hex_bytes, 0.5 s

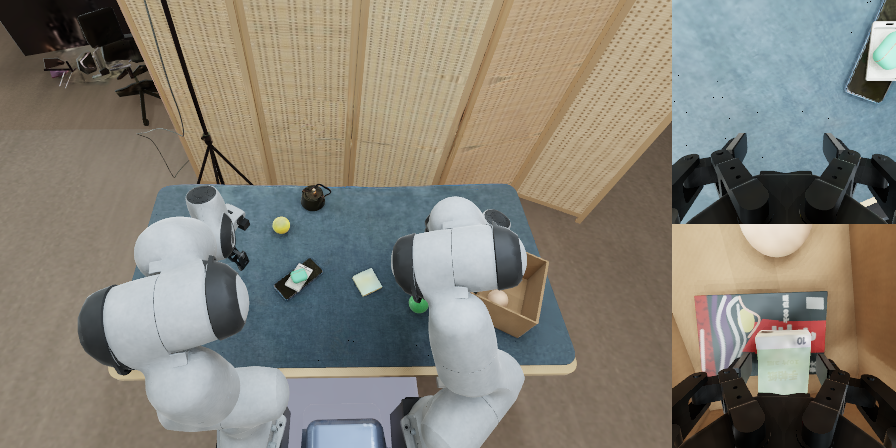R 433 1141 564, 0 100 0, -65 0 -76, 66. L -305 1045 559, 0 100 -1, 88 0 -47, 78. Camera 1189, 1 83 56, 100 -2 0

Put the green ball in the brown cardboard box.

7F280B8047FC8087F42AC800800800800800800161
